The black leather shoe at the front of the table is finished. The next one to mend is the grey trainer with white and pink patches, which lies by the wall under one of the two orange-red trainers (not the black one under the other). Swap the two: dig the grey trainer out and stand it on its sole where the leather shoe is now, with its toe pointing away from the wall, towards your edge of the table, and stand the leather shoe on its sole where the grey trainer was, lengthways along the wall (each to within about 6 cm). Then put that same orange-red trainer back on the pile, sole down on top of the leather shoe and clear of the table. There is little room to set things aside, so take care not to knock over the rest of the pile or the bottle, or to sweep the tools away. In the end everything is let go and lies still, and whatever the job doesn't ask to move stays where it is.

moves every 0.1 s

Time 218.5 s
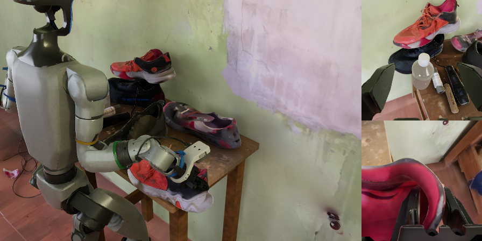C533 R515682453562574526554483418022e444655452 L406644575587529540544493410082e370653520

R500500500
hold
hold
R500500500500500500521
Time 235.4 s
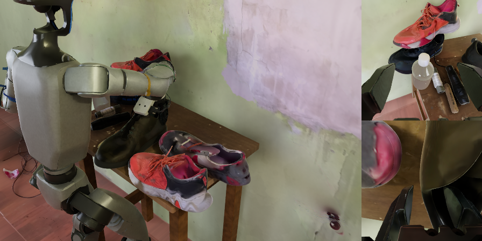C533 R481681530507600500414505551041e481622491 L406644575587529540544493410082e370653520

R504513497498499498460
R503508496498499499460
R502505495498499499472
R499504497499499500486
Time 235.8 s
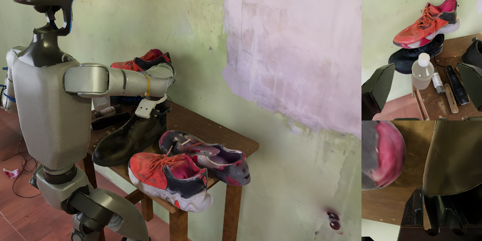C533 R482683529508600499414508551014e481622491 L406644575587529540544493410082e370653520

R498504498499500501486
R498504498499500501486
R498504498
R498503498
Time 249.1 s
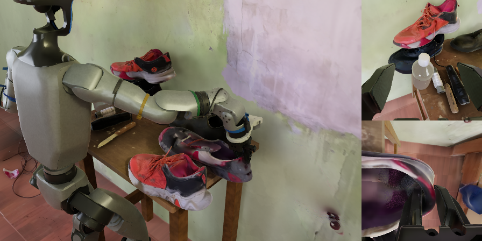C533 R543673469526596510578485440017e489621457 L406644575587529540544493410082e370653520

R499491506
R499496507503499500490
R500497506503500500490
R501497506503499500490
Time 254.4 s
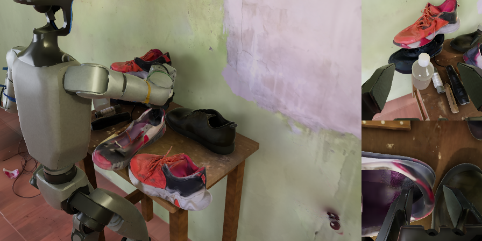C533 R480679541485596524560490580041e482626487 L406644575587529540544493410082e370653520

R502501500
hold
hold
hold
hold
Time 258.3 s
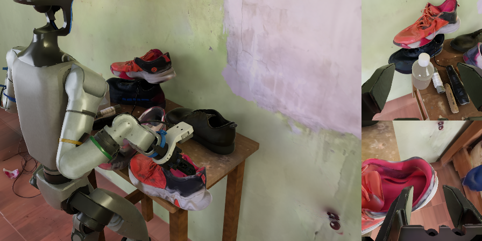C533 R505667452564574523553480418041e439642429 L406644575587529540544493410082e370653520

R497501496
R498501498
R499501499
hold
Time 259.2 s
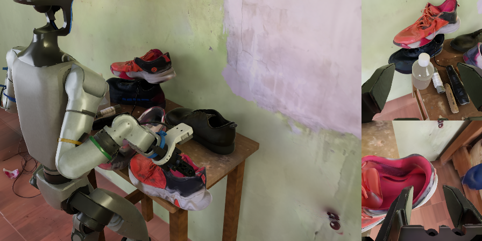C533 R505668452563574522553479418041e439642429 L406644575587529540544493410082e370653520

R516520503499501499500
R517521503
R516520503
R515519502499501500500
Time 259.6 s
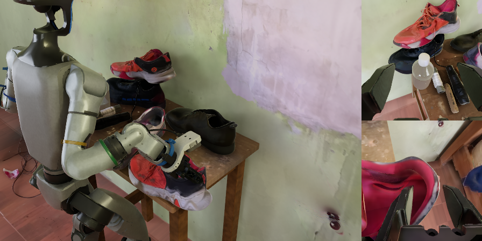C533 R510675453564574521552479417041e442644431 L406644575587529540544493410082e370653520

R513515502
R512513502
R507507502499500500460
R504503501499500500460
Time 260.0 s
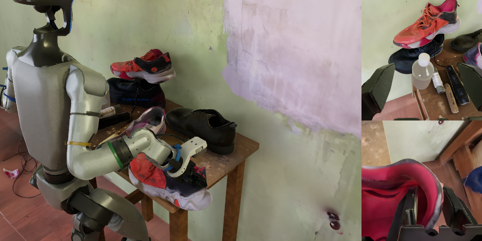C533 R513679453564575519551477417024e444646433 L406644575587529540544493410082e370653520

R502500501500500499472
R501499501501499500479
R501499502501499500479
R500500502501499500479
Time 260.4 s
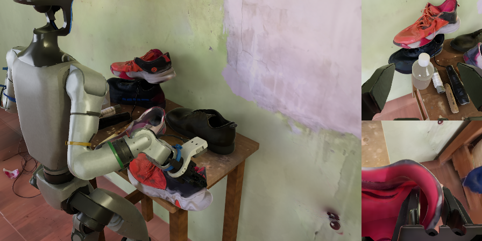C533 R514679453564575519552477418021e444645433 L406644575587529540544493410082e370653520

hold
hold
hold
hold
R502490502
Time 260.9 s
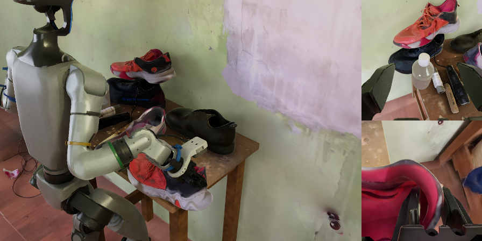C533 R514679453564575519552477418021e445645432 L406644575587529540544493410082e370653520

R504482504
R506475504
R508472505
R505481502
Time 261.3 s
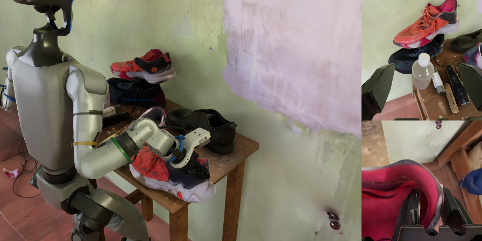C533 R516672455564575519552477418021e449645432 L406644575587529540544493410082e370653520

R502490500
R500497500
R501497500
R502497501
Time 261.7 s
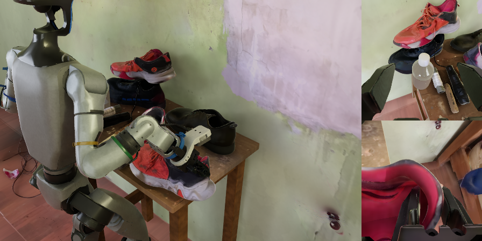C533 R516671454563575519552477418021e450644432 L406644575587529540544493410082e370653520

R502497500
R501498501
R501498500
hold
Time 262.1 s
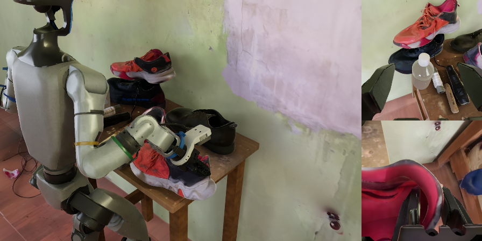C533 R516670455564575519552477418021e451644432 L406644575587529540544493410082e370653520

hold
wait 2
R510492507499497496490
R520483513498494493490
R532472522496491489490
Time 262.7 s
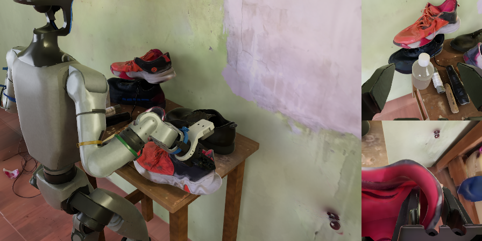C533 R520666458567571522554473420021e455643432 L406644575587529540544493410082e370653520

R537468526495489487490
R538465530496488488490
R537465530496489490490
R535465533498490493490
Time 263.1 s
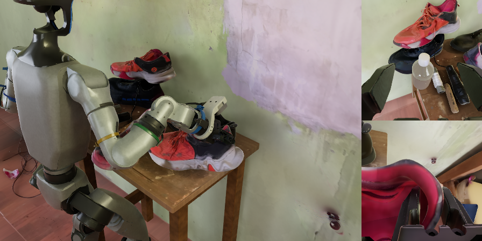C533 R534653469572563530561463431021e468638436 L406644575587529540544493410082e370653520

R533465535499491495490
R529466537501493498490
R526466540502495499490
R523471543502499500490
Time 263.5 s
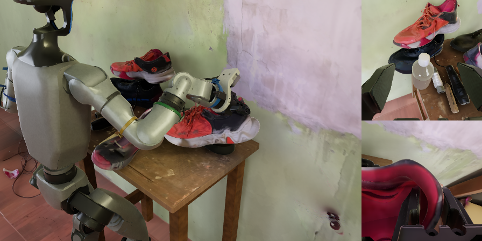C533 R544640484572558539566461436021e481630445 L406644575587529540544493410082e370653520

R522477545502501501490
R517487549501506501490
R514493551499511500490
R501498553497516498490
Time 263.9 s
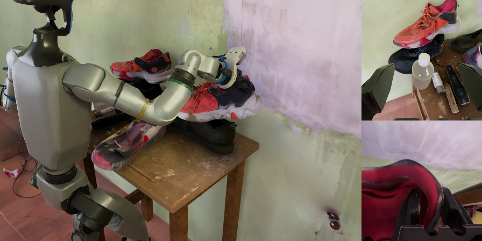C533 R548634505573557537563465431021e488625464 L406644575587529540544493410082e370653520

R491497550495520497490
R477496539491521494490
R470494531488522490490
R479491512490516491490
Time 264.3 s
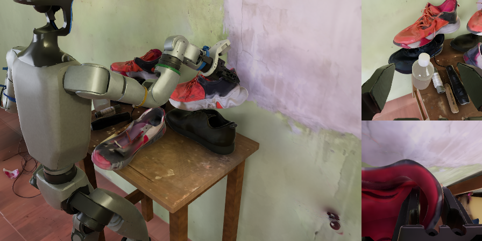C533 R539638521579559517548457424021e481627488 L406644575587529540544493410082e370653520

R480490503489513490490
R479488497487513488490
R481492504490509489490
R495491506495505490490
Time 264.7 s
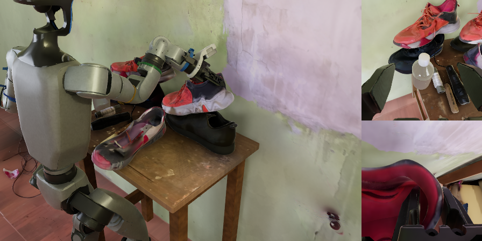C533 R531642521582557500538447424021e469630498 L406644575587529540544493410082e370653520

R506485504499502490490
R503484508500499492490
R500481510500498493490
R499482509500498493490
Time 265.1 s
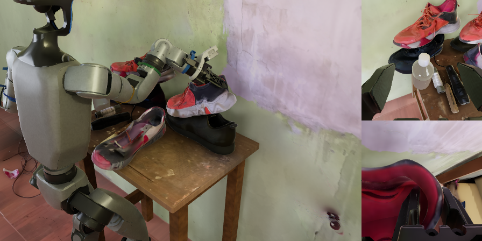C533 R533643520583556498535446424021e468631499 L406644575587529540544493410082e370653520

R499482509500498493490
R499481510500497493490
R500483507500498494490
R500488505500499496490
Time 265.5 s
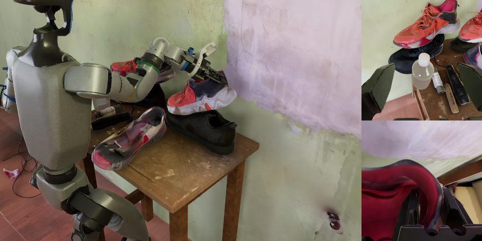C533 R533640522585552499534444424021e468630499 L406644575587529540544493410082e370653520

R501494501
R501498500
hold
hold
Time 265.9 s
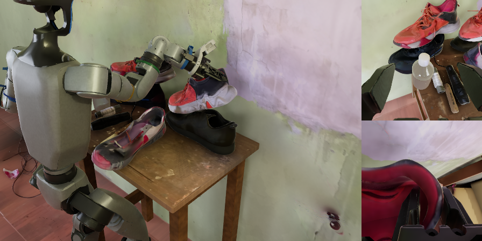C533 R533638523586551499533443424021e468630500 L406644575587529540544493410082e370653520

R498502499500502500490
R497502498500505500490
R497503498500506501490
R499504497500505501490
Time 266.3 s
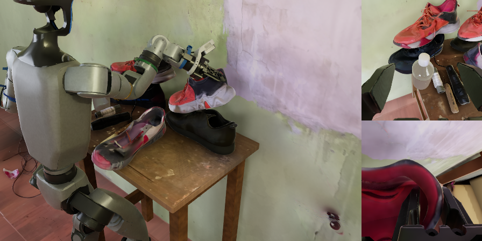C533 R532638522586550496529443423021e466629501 L406644575587529540544493410082e370653520

R500506497
R499507499
R499506500e491502503
R499507500e491502503
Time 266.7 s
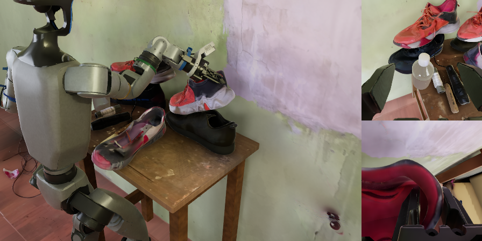C533 R531640522586551494528444422021e464629502 L406644575587529540544493410082e370653520

R500507499
R502504498
R500505500
R499507500
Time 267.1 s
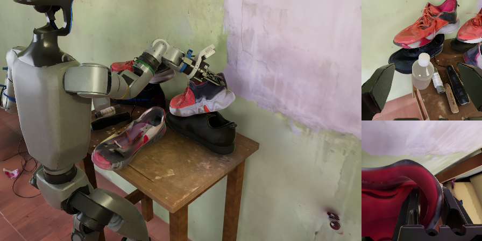C533 R532642522586551494528444422021e463630502 L406644575587529540544493410082e370653520

R499507500
R500506500
R500506501
R499507502
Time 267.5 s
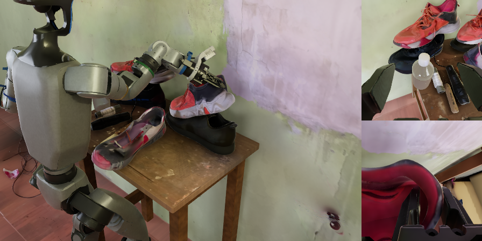C533 R532643521586551493527443422021e462630502 L406644575587529540544493410082e370653520

R499508502e493502502
R500500500500500500490
R500500500
hold
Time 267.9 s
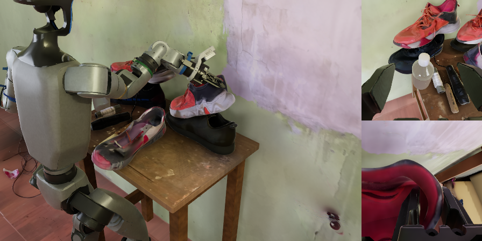C533 R532643521586551493527444422021e461630503 L406644575587529540544493410082e370653520

hold
hold
R500501501500500499516
R500501501500500499516
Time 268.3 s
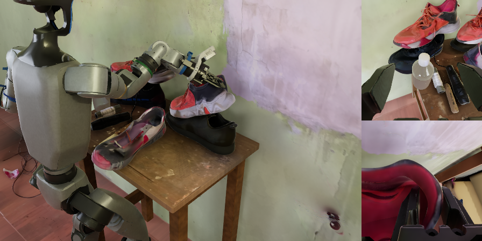C533 R532643521586550493527444422022e461630503 L406644575587529540544493410082e370653520

R499501500500500500514
R497506499
R497506500
R499503500
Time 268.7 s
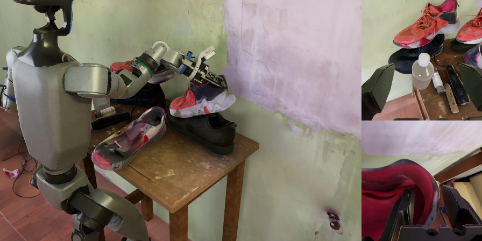C533 R532642521587549493526444422036e461630503 L406644575587529540544493410082e370653520

R499503500
R499503500500499501517
R499502500500499501517
R500500500500500500509
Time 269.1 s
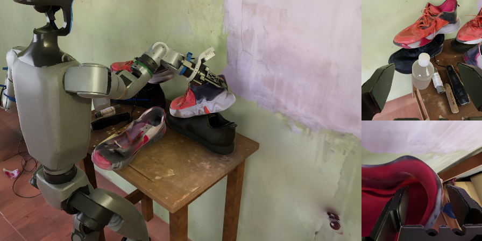C533 R532644521586551494527444422051e461630503 L406644575587529540544493410082e370653520

R501498500
hold
hold
hold
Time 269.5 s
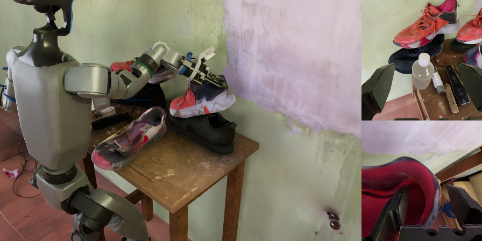C533 R532643521586550493526443422052e461630503 L406644575587529540544493410082e370653520

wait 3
R488492501
R476484501
R468472503503498498500
R468466503506497496500
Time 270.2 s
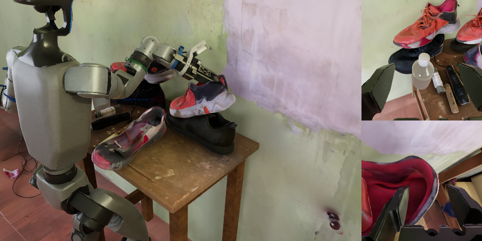C533 R524637524586550497529446421052e458630504 L406644575587529540544493410082e370653520

R480467507512494494500
R491471510516491493500e490503501
R499478506519489494500e493509497
R503482497520489495500
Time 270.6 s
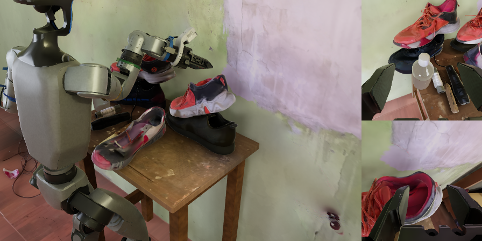C533 R520629528588544517536461415052e456632503 L406644575587529540544493410082e370653520

R505488489520488497500
R503489490521486497500
R498493485520485498500e497518487
R494495481521484499500e495518486
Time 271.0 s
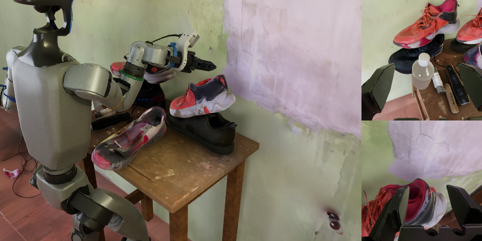C533 R521626524584535542550481415052e457639498 L406644575587529540544493410082e370653520

R490498471519485500500
R487498465517486500500
R485499470513488500500
R486500476510491500500
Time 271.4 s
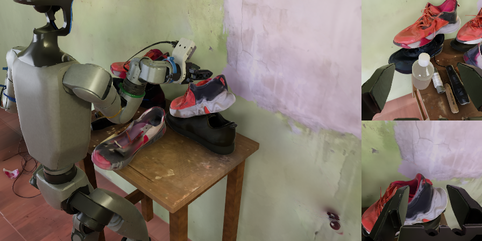C533 R516625514576524561563497423052e458644492 L406644575587529540544493410082e370653520

R491501486506495500500
R496502493502498500500
R499503498
R500505498
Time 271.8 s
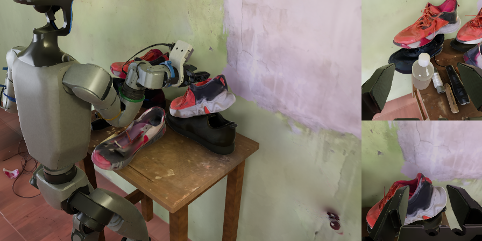C533 R515624512574521564565499424052e458646490 L406644575587529540544493410082e370653520

R501505498
R501504499
R501503499
R500503499
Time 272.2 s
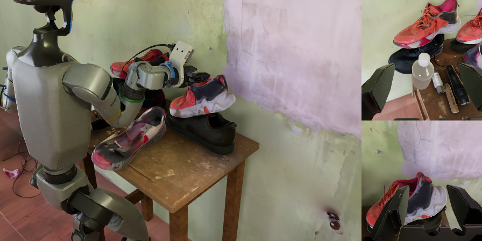C533 R515625511574522564565499424052e458646489 L406644575587529540544493410082e370653520

R500502499
hold
hold
hold
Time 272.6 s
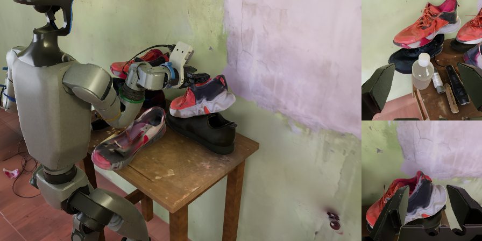C533 R515625511574522564565499424052e457646489 L406644575587529540544493410082e370653520

hold
hold
hold
hold
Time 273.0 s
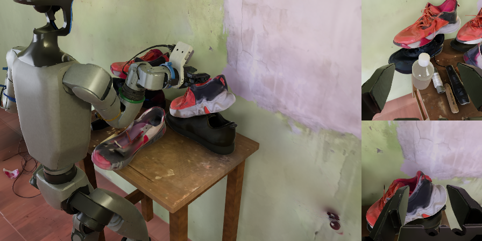C533 R515625511574522564566499424052e457646489 L406644575587529540544493410082e370653520

hold
hold
hold
hold
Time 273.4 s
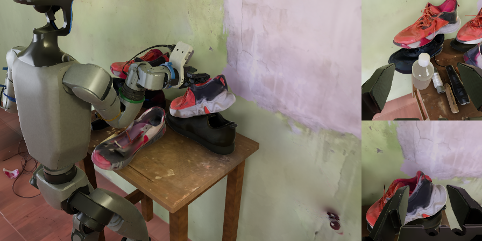C533 R515625511574522564565499424052e457646489 L406644575587529540544493410082e370653520

done
